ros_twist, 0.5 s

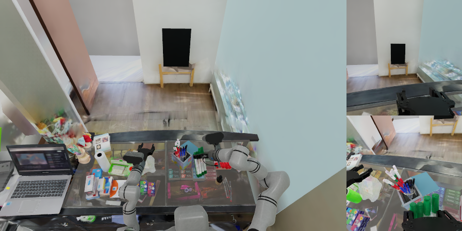R 425 -73 202, 48 36 -80, 35 -91 -20, 47. L 524 224 153, 94 -15 -29, -15 -99 2, 62. Camera -98 77 1091, 68 -1 -73, -1 -100 0

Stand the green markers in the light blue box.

right_twist: {linear: {x: 0.041, y: 0.038, z: 0.044}, angular: {x: 0.28, y: -0.60, z: 0.23}}
right_gripper: {position: 0.001}
left_twist: {linear: {x: 0.000, y: 0.000, z: 0.000}, angular: {x: 0.00, y: 0.00, z: 0.00}}
left_gripper: {position: 0.062}
